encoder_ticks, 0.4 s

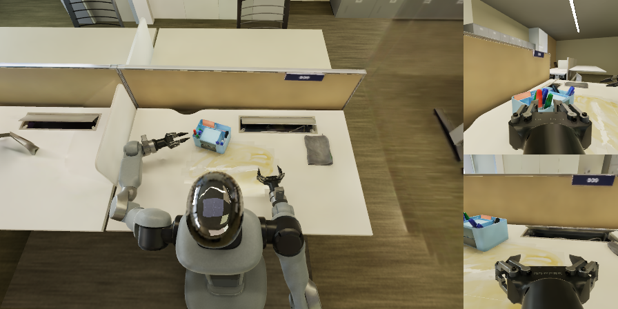R joints -106 73 32 128 13 -15 -1, 419 -225 101, 95 13 -28, 14 -99 0, 102. L joints 43 -49 -17 -56 -38 -6 77, 586 226 136, 39 -92 -7, -92 -39 2, 33. Camera -167 -44 1301, 48 1 -88, 2 -100 0
846,2875,2414,3504,2200,1878,2038,102,2542,1486,1851,1407,1616,1975,2920,33

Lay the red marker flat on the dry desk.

846,2875,2414,3504,2200,1878,2038,102,2415,1459,1915,1568,1618,1924,3023,26
